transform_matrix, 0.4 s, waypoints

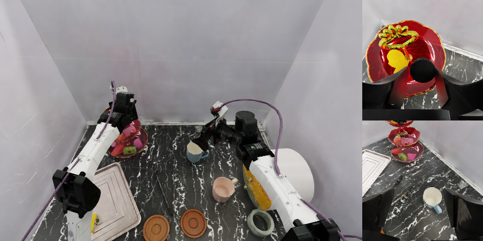R 424 -114 311, 60 77 -22, 79 -62 -1, 94. L 575 235 260, 82 33 -46, 37 -93 0, 47. Camera -52 -33 857, 70 0 -71, 0 -100 0
right matrix: 0.141 0.787 0.601 0.424 0.168 -0.617 0.769 -0.114 0.976 -0.007 -0.219 0.311; gripper: 0.094
left matrix: 0.432 0.366 0.824 0.575 0.166 -0.931 0.326 0.235 0.886 -0.004 -0.463 0.260; gripper: 0.047

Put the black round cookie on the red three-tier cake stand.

right matrix: 0.141 0.788 0.600 0.424 0.169 -0.616 0.770 -0.114 0.976 -0.007 -0.220 0.311
left matrix: 0.432 0.367 0.824 0.571 0.166 -0.930 0.328 0.240 0.887 -0.005 -0.463 0.266; gripper: 0.072
